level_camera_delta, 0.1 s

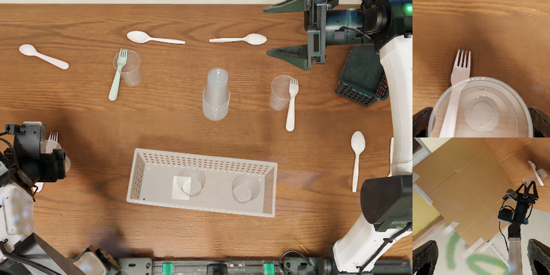R 118 525 377, -94 30 14, 16 79 -59, 72. L -366 813 242, -1 79 62, 100 1 1, 73. Camera 904, 1 94 33, 100 -1 0

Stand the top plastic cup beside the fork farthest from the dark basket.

R500500500500500500499 L500500500500500500519
